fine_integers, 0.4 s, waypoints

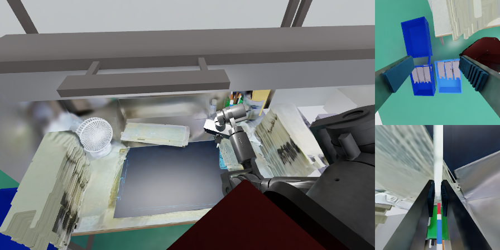R 409 -574 42, 24 -44 -86, 88 47 0, 10. L 404 375 337, 29 -3 -96, -64 -75 -17, 74. Base. Head -39 45. Camera 39 -48 739, 55 -45 -71, -63 -78 0
40877,-57437,4164,13728,22838,-3659,975,40445,37505,33702,-28349,10800,-4376,7400,0,0,0,-6797,7859

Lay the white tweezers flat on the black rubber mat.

36578,-44683,4367,12582,23382,-3363,0,40441,37499,33719,-28355,10799,-4369,7400,-2,1,6,-6788,7838
